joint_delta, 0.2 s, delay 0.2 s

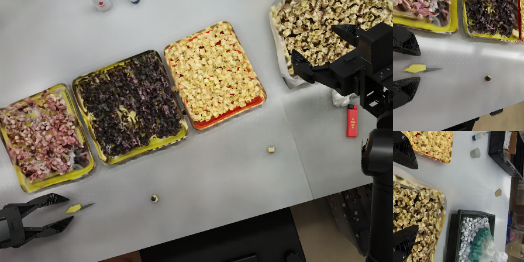R joints 8 -8 -19 -116 12 44 41, 480 -350 125, 78 19 -59, 24 -97 2, 92. L joints 17 42 4 -87 -10 -16 -76, 267 304 26, 0 -64 -77, -100 0 0, 36. Camera 284 -79 847, 10 3 -99, -28 -96 -6

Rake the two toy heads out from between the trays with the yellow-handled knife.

L510494498495493500509493
